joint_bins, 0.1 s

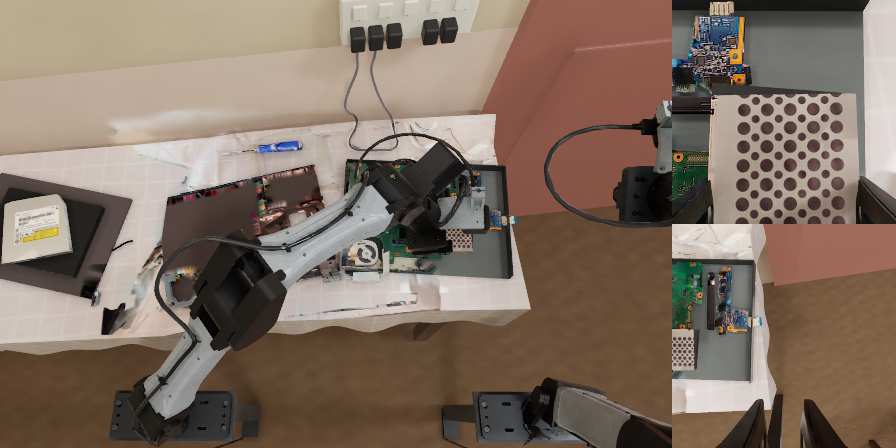R joints -13 78 98 -85 -5 -10, 274 -356 307, 45 -1 -89, -2 -100 0, 19. L joints -52 136 117 -46 18 36, 305 -163 75, 1 -52 -86, -100 3 -2, 65. Camera 12 7 889, 36 3 -93, 0 -100 -3

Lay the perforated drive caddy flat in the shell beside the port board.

128 128 128 128 128 128 49 126 134 137 124 128 127 64
